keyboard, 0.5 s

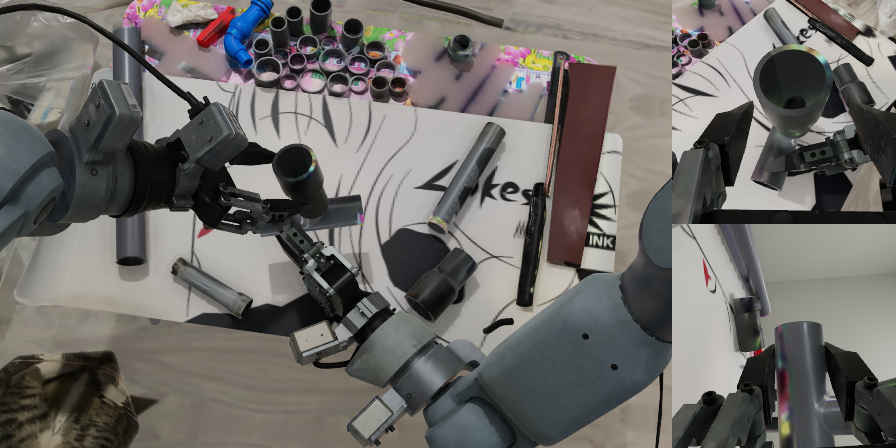R -63 965 341, -68 -1 74, 2 -100 0, 33. L -46 867 348, 73 64 23, 45 -19 -87, 62. Camera 1043, 0 94 33, 100 0 0

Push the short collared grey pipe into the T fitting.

R> x33 L> a40 f36 s21 i2 e13 j8
